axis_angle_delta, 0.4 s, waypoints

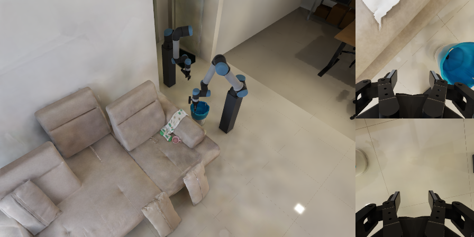R 79 -127 486, 0 0 -100, -20 -98 0, 48. L 448 388 586, -3 1 -100, -72 -69 2, 54. Camera 1811 1575 2677, -42 -46 -79, -74 67 1

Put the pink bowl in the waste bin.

right position: 0.0 0.0 0.0; rotation: -0.59 -0.74 -0.32 0.1; gripper: 4.8
left position: 5.2 10.1 8.8; rotation: -0.11 -0.38 0.92 4.5; gripper: 5.4
